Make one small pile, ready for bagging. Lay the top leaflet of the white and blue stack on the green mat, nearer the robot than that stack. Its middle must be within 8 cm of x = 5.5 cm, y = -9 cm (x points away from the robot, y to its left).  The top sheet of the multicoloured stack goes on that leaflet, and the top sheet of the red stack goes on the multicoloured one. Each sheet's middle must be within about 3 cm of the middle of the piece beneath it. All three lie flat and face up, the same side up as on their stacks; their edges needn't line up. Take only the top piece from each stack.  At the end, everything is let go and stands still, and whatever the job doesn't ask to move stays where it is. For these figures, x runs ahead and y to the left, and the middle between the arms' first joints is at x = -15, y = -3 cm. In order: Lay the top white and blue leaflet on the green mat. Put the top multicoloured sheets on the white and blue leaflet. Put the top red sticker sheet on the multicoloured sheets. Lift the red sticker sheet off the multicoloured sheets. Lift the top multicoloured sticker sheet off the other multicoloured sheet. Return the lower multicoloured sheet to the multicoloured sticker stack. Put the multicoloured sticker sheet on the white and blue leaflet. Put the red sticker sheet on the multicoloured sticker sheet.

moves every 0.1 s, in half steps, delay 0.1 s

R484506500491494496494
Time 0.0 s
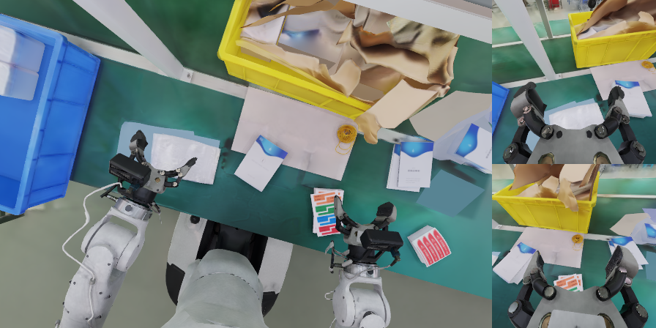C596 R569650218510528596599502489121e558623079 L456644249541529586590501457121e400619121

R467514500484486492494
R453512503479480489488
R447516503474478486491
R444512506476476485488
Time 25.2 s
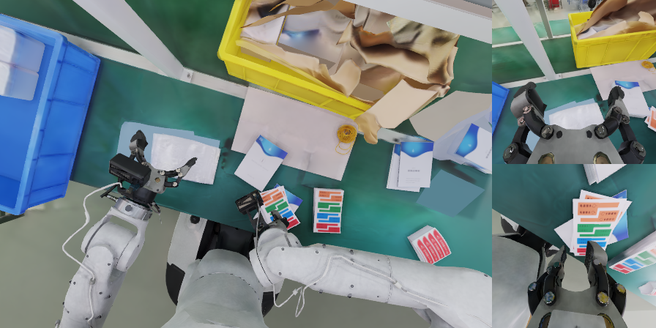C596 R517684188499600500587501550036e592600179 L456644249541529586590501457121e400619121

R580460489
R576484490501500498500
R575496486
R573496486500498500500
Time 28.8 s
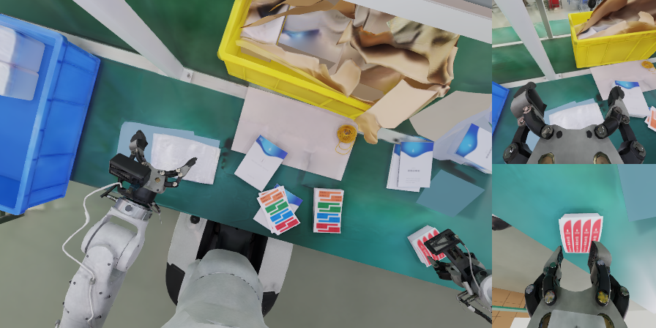C596 R638679167499600501583500556050e613576103 L456644249541529586590501457121e400619121

R514502499
R514502499
R514502499
R512502499
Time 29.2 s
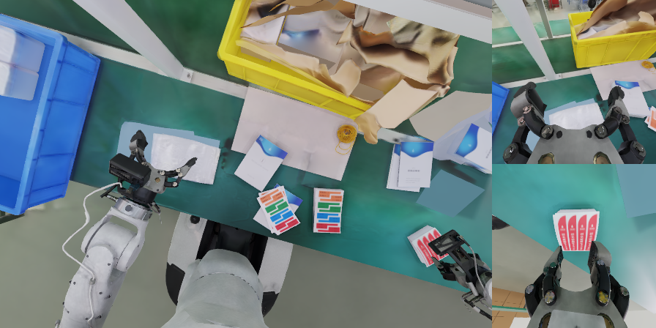C596 R641679167499600501583500556050e613577104 L456644249541529586590501457121e400619121

R506502499
hold
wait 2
R499506502
R498510507500498500500
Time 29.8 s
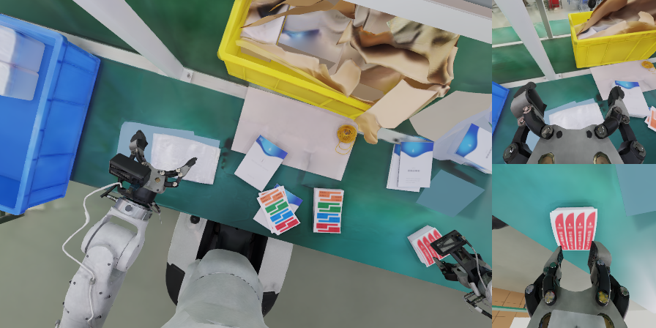C596 R642679166499600501583500556050e613577104 L456644249541529586590501457121e400619121

R498512507
R497514505
R499514502
R497512503498498500500
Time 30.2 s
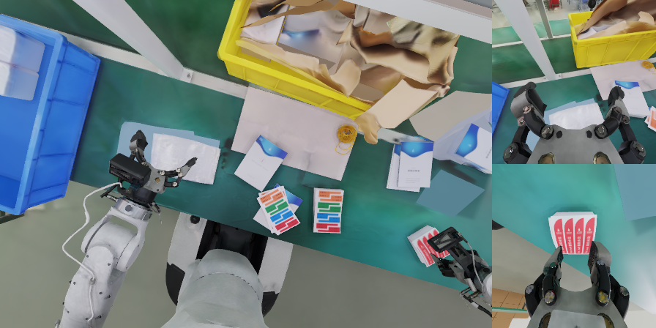C596 R642681168499600501583500556050e614577106 L456644249541529586590501457121e400619121

R498510500
R500508500
R501506498
R500506498
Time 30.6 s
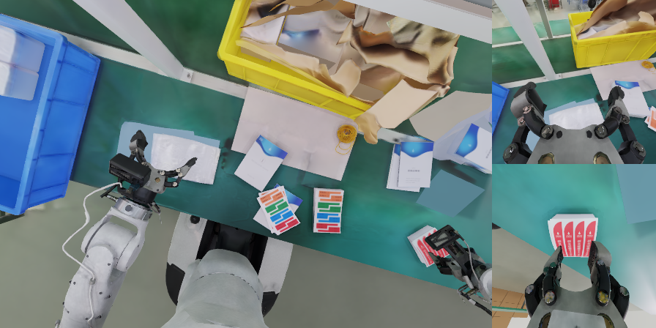C596 R641683168499600500582500557050e614577107 L456644249541529586590501457121e400619121

R500506498
R500506498
R500506500
R500508500
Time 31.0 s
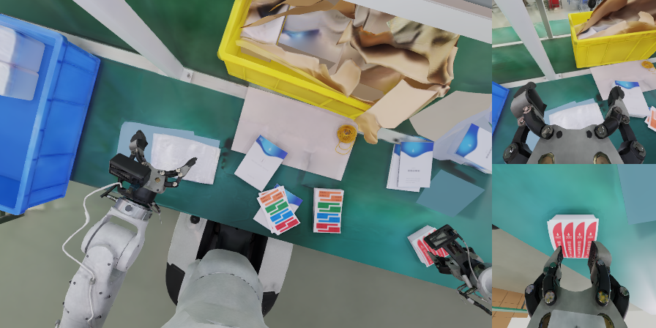C596 R641684168499600500582500557050e615578108 L456644249541529586590501457121e400619121

R500508498
R500500500
hold
R500498500
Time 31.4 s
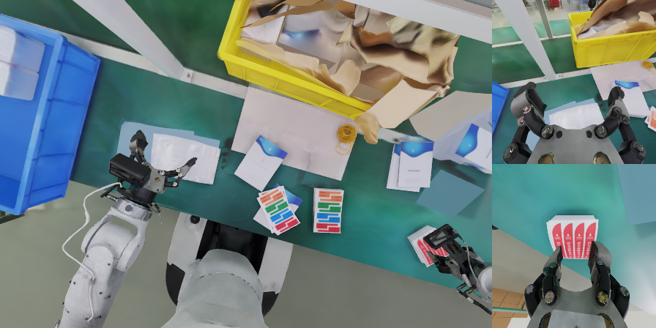C596 R641684169499600501582500557051e615578108 L456644249541529586590501457121e400619121

hold
R500498500500500500520
R500498500500500500520
R500498500500500500532
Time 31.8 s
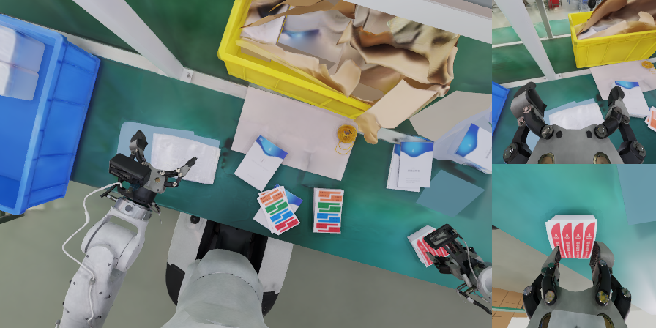C596 R641684169499600500582501557063e615578108 L456644249541529586590501457121e400619121

R500498500500500500522
R500498500500500500512
hold
hold
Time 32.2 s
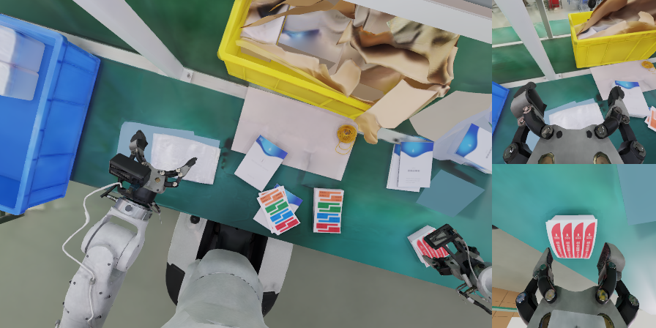C596 R641684169499600500582501557090e615578108 L456644249541529586590501457121e400619121

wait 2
R500506500
R500512500
R500514498
R500508498500500500478
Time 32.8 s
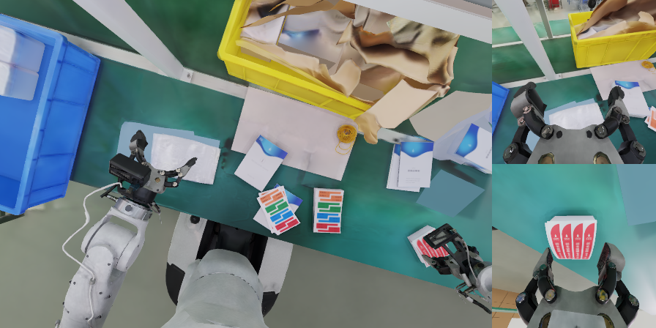C596 R641685169499600501582500557090e615578108 L456644249541529586590501457121e400619121

R500504498500500500478
R500504498500500500487
R502502500500500498495
hold
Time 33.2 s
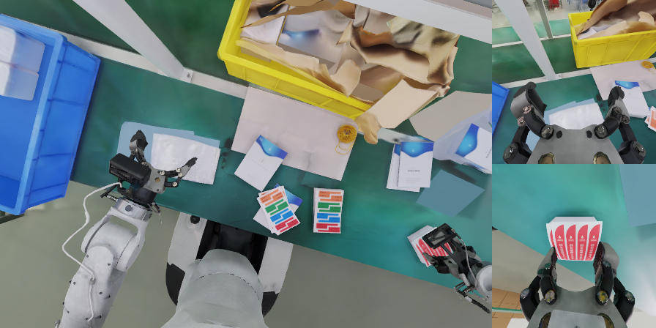C596 R641685169499600501582501557073e615578109 L456644249541529586590501457121e400619121

hold
R502504500500500500506
hold
hold
hold
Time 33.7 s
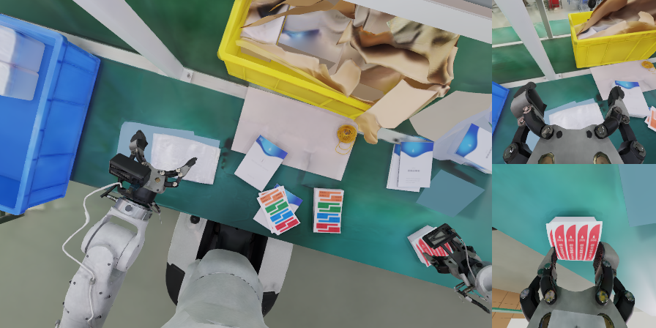C596 R641685169499600501582501557073e615578108 L456644249541529586590501457121e400619121

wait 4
R490476500
R478448503
R454456515
R437480520
R432492515
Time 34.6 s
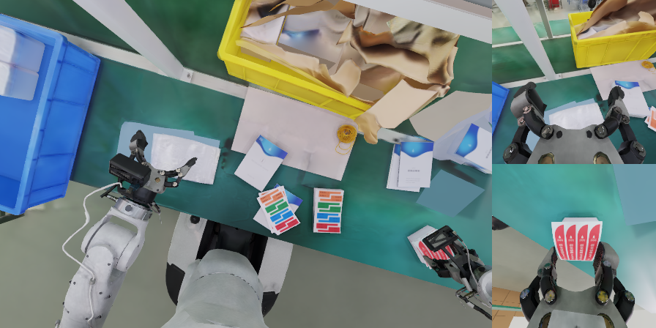C596 R635678170499600500582500557073e613577104 L456644249541529586590501457121e400619121

R433496514
R430500515
R425504512
R452506506
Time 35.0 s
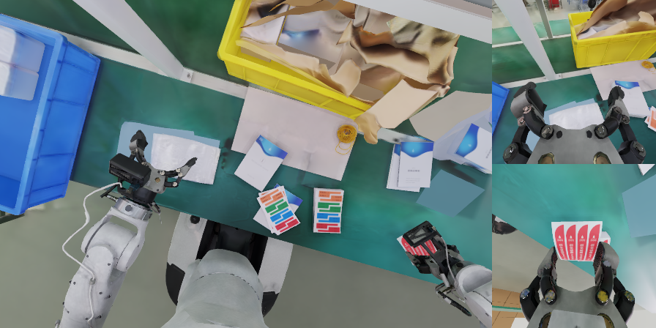C596 R619677174500600501583500556073e613577104 L456644249541529586590501457121e400619121

R452504508
R441504510
R423506515
R452506506
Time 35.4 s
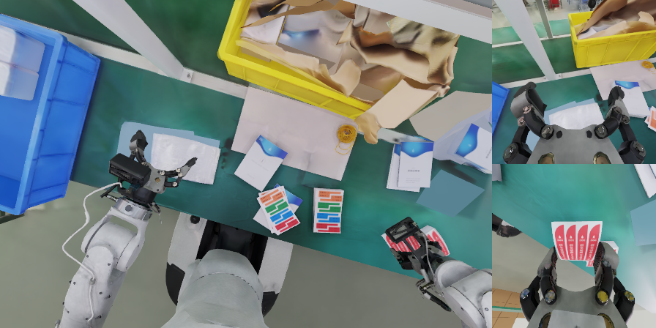C596 R610678176500600501583500556072e614577106 L456644249541529586590501457121e400619121

R452504506
R441504510
R423504515
R452504506
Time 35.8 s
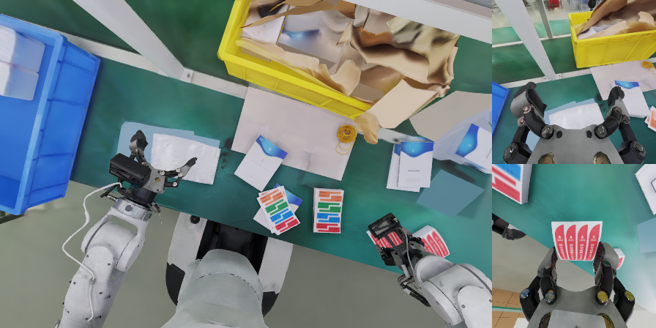C596 R599678178500600501583500556072e615578110 L456644249541529586590501457121e400619121

R452504506
R438506509
R423506513
R454504505
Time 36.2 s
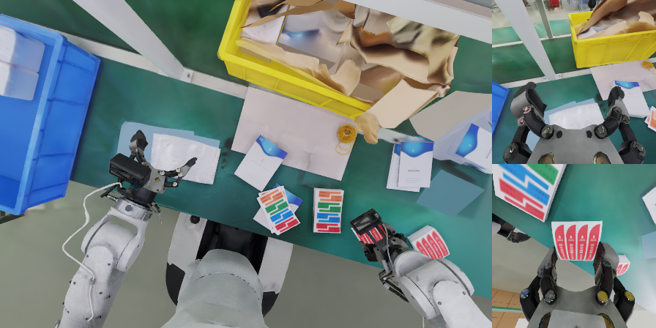C596 R586679181499600501583500556072e617580117 L456644249541529586590501457121e400619121

R454504505
R438506509
R422504511
R454504505e498526527
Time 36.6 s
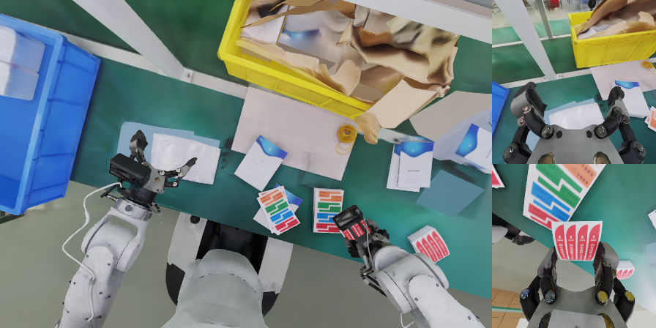C596 R575679183499600501583500556072e618583125 L456644249541529586590501457121e400619121

R454504505e496532528
R438506507
R421506513
R452504508
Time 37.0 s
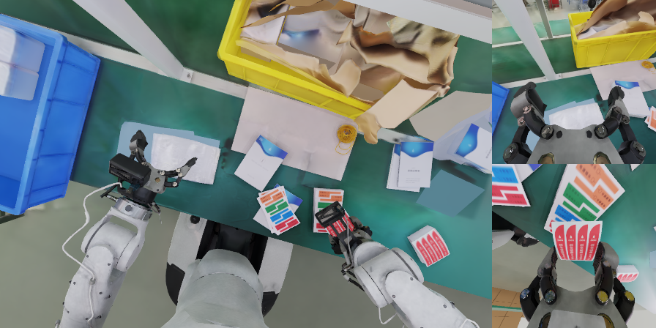C596 R566680184499600501583500556072e617587132 L456644249541529586590501457121e400619121

R452504508
R439504511
R425504514
R455504509
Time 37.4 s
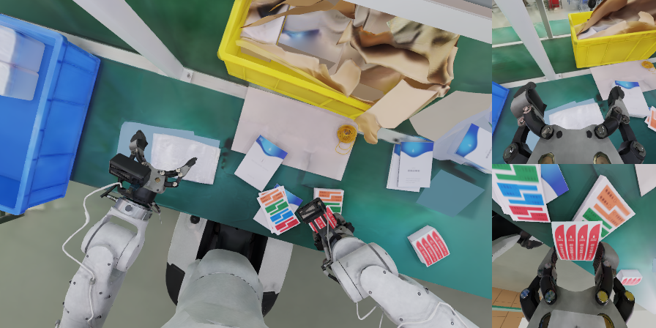C596 R554680187499600501583500556072e615592143 L456644249541529586590501457121e400619121

R457510509
R443516512
R427518514
R456512507e478506553
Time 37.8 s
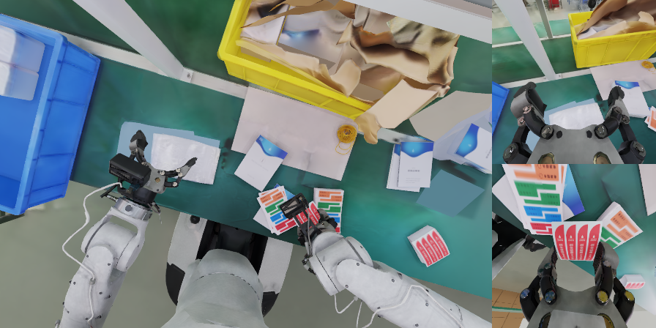C596 R544682189499600501583500557072e610597153 L456644249541529586590501457121e400619121

R458516506e476506551
R452524514
R445524511
R458522504
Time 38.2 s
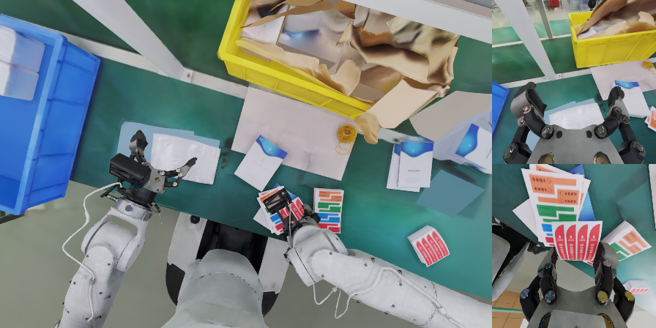C596 R534685191499600501582500557072e604600164 L456644249541529586590501457121e400619121

R466520504
R472518503e477504530
R476516504e480500528
R485512506
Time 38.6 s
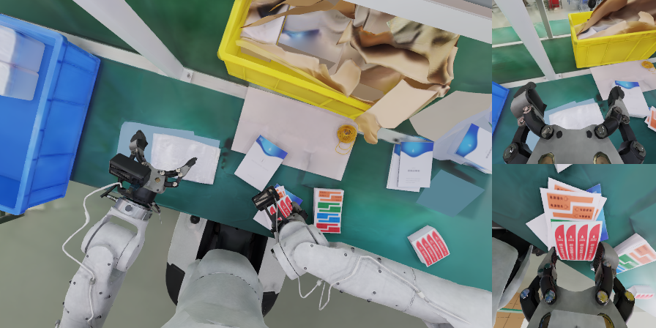C596 R527689192499600500582501557072e599603169 L456644249541529586590501457121e400619121

R486510503
R486510501
R486510501
R486510501
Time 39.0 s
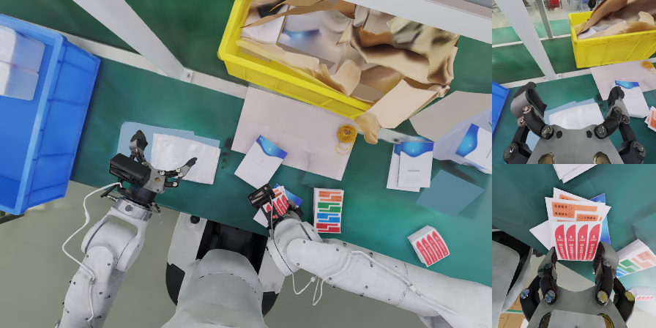C596 R525691193499600501582501557072e597604172 L456644249541529586590501457121e400619121

R488508501
R492506500500500500518e493496512
R496504499500500500518e496494509
R500500502500500500512
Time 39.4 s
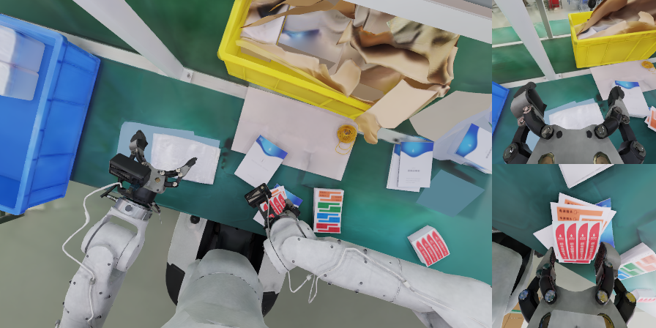C596 R523692193499600500582501557083e595605174 L456644249541529586590501457121e400619121

hold
hold
hold
hold
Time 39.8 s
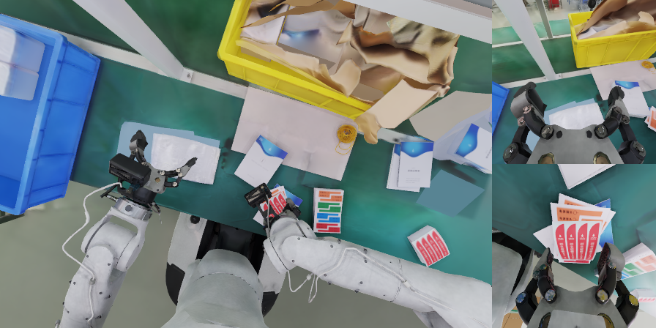C596 R523692193499600500582501557089e595603174 L456644249541529586590501457121e400619121

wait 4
R502466500
R504430501
R520404507
R537398509
R548410511
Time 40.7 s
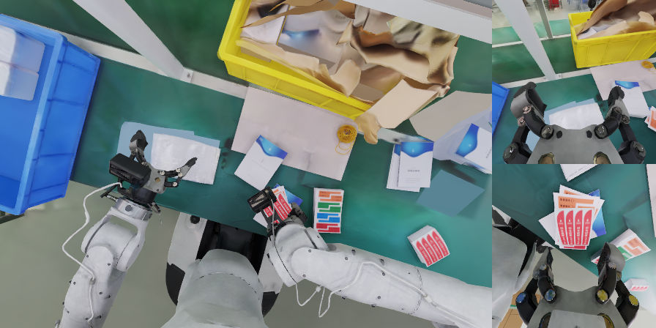C596 R526678193499600499582502557089e599597173 L456644249541529586590501457121e400619121

R550424510e539428474
R529458507e522450488
R511484510
hold
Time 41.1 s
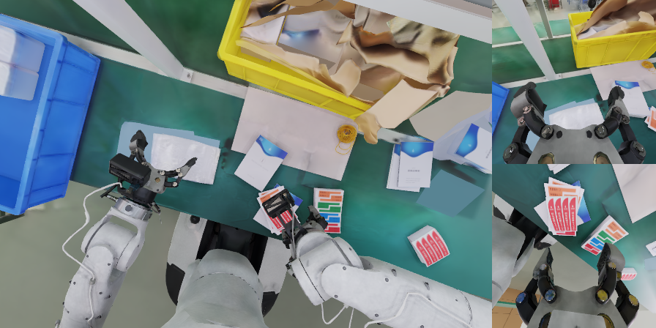C596 R533666194499600500582501557089e606586169 L456644249541529586590501457121e400619121

hold
hold
R487524497500498500482
R474548496500498500482
